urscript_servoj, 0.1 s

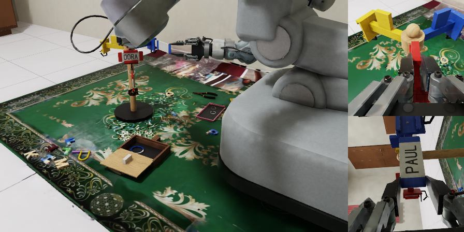R joints -68 46 -28 101 123 24 -33, 395 -46 300, 87 49 -1, -1 0 -100, 35. L joints 42 -31 24 -108 -51 12 1, 497 84 331, 63 -62 -47, -70 -71 0, 10. Camera -365 993 696, 51 -71 -48, -81 -58 -1
servoj([-1.1912, 0.8102, -0.4894, 1.7554, 2.1425, 0.4204, -0.5792]) # right
rq_move(167) # right
servoj([0.7330, -0.5336, 0.4124, -1.8920, -0.8852, 0.2081, 0.0130]) # left
rq_move(230) # left

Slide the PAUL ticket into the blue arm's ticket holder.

servoj([-1.1833, 0.8016, -0.4842, 1.7507, 2.1507, 0.4013, -0.5809]) # right
rq_move(255) # right
rq_move(255) # left
